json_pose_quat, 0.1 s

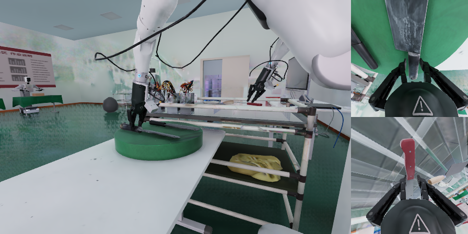R 147 -581 188, 43 3 -90, 63 70 32, 36. L 553 151 95, 29 -6 -95, -2 100 -7, 45. Camera -98 709 306, 57 -80 -19, -82 -58 -2
{"right": {"position": [0.147, -0.581, 0.188], "rotation": [0.197, 0.373, 0.901, 0.097], "gripper": 0.036}, "left": {"position": [0.553, 0.151, 0.095], "rotation": [0.146, -0.014, 0.989, -0.035], "gripper": 0.045}}

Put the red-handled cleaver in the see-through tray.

{"right": {"position": [0.143, -0.579, 0.187], "rotation": [0.192, 0.374, 0.902, 0.098], "gripper": 0.043}, "left": {"position": [0.549, 0.151, 0.092], "rotation": [0.143, -0.011, 0.989, -0.032], "gripper": 0.053}}
